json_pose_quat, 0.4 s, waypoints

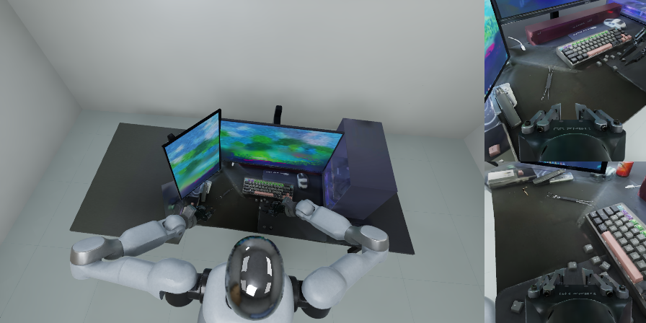R 497 -87 37, 28 64 -71, 92 -40 0, 30. L 434 205 120, 61 -47 -64, -60 -80 1, 25. Camera -105 38 1426, 55 2 -83, 8 -100 3
{"right": {"position": [0.497, -0.087, 0.037], "rotation": [0.207, -0.775, -0.505, -0.319], "gripper": 0.030}, "left": {"position": [0.434, 0.205, 0.120], "rotation": [0.138, 0.859, -0.287, 0.401], "gripper": 0.025}}

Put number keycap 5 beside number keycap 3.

{"right": {"position": [0.506, -0.067, 0.011], "rotation": [0.209, -0.771, -0.511, -0.318], "gripper": 0.031}, "left": {"position": [0.434, 0.204, 0.120], "gripper": 0.026}}
